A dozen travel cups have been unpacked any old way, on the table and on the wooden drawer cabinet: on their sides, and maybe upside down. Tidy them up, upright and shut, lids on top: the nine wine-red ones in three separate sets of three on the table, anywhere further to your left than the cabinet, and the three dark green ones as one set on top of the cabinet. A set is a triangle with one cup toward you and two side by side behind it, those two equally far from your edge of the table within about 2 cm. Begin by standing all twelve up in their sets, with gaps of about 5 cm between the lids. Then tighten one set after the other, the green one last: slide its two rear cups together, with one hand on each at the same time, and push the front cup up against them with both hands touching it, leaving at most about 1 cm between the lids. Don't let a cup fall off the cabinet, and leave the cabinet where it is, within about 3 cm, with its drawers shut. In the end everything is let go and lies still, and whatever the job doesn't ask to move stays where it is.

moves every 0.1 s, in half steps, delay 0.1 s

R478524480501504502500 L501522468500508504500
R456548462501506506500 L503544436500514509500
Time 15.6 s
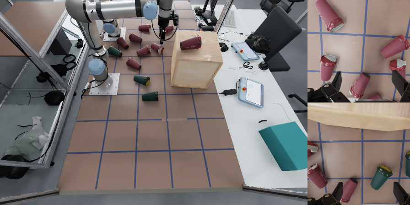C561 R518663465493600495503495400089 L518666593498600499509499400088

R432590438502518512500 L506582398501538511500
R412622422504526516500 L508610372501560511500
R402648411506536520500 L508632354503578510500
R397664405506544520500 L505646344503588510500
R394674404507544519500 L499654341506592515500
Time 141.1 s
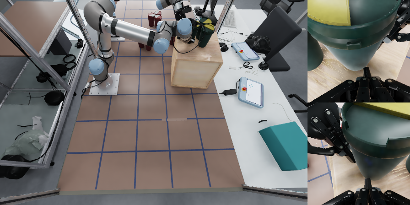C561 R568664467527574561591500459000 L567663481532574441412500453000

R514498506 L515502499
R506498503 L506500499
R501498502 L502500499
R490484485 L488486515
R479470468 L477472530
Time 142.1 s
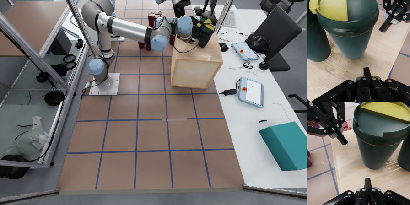C561 R564656459527574561591500459000 L563655490532574441412500453000

R445418416500500500540 L438424581500500500540
R460442440500500500540 L455446557500500500540
R474460462500500500540 L470464538500500500540
R485476479500500500540 L483480520500500500540
R491486491499500498540 L491490509500500500540
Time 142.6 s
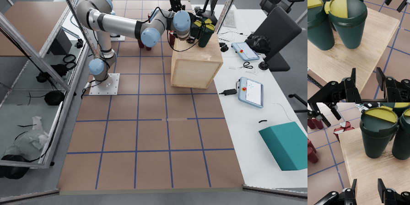C561 R557646447527574561591501459045 L555645500532574441412500453044

R495492496499500498540 L496494505500500500540
R496494497499500498527 L496498502500500500527
R497496499500500500512 L498498501500500500513
R497498499500500500509 L498500501500500500508
hold
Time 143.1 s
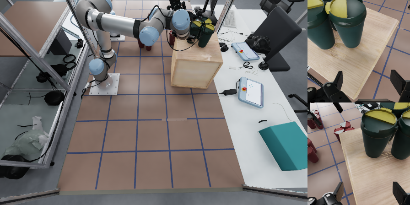C561 R556644447527574561591500459088 L554644501532574441412500453086

hold
hold
hold
hold
hold
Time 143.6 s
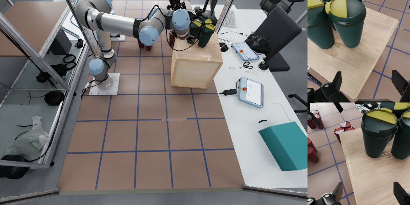C561 R556644446527574561591500459089 L554644501532574441412500453088

hold
hold
hold
hold
hold
